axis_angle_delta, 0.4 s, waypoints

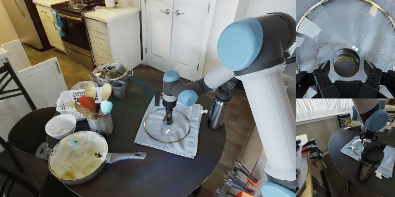R 604 -75 61, 0 0 -100, 60 -80 0, 68. Camera 203 549 825, 51 -57 -64, -75 -66 -1

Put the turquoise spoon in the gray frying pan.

position: 1.6 2.5 9.6; rotation: 0.14 -0.77 -0.62 0.7; gripper: 6.3
